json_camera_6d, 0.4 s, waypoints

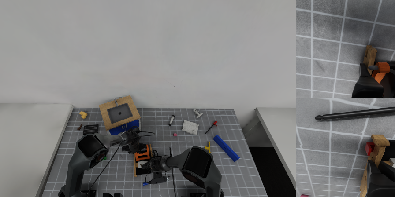R 32 387 896, -4 41 91, -99 11 -9, 8. L -78 326 950, 2 63 78, 99 -10 5, 20. Camera 965, 0 -63 -78
{"right": {"position": [0.032, 0.387, 0.896], "rotation": [0.140, 0.905, -0.402, -0.989, 0.111, -0.094], "gripper": 0.008}, "left": {"position": [-0.078, 0.326, 0.950], "rotation": [-0.109, -0.772, 0.626, 0.994, -0.099, 0.051], "gripper": 0.020}}

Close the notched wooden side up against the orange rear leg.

{"right": {"position": [0.032, 0.387, 0.896], "rotation": [0.087, 0.907, -0.411, -0.996, 0.067, -0.062], "gripper": 0.002}, "left": {"position": [-0.078, 0.327, 0.950], "rotation": [-0.112, -0.771, 0.627, 0.993, -0.107, 0.046], "gripper": 0.034}}
